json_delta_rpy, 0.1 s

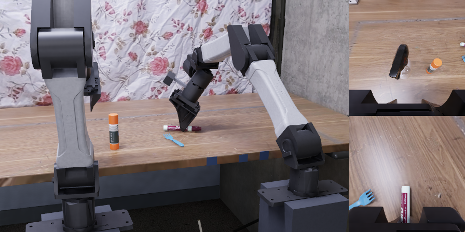R 514 -141 13, 22 51 -83, 92 -38 0, 14. L 314 205 154, 72 -6 -70, -7 -100 1, 49. Camera -797 310 430, 92 -29 -26, -30 -95 0

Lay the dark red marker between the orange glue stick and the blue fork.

{"right": {"position": {"x": -1.1, "y": -0.4, "z": 21.1}, "rotation": {"roll": 0.0, "pitch": -0.6, "yaw": 0.0}, "grip": 0.01}, "left": {"position": {"x": -1.9, "y": 12.0, "z": 1.7}, "rotation": {"roll": -0.1, "pitch": -0.4, "yaw": 1.3}, "grip": 0.65}}
